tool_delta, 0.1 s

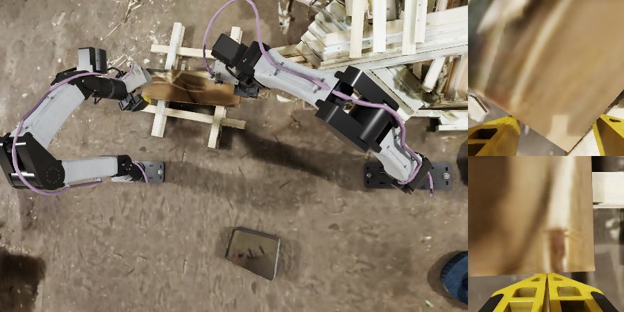R -214 825 254, -36 93 7, 18 0 98, 0. L -555 837 257, 25 96 12, 46 -1 -89, 51. Camera 883, -29 96 6, 96 29 0

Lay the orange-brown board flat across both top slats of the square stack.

R488502506499496501500 L506504496497505503515
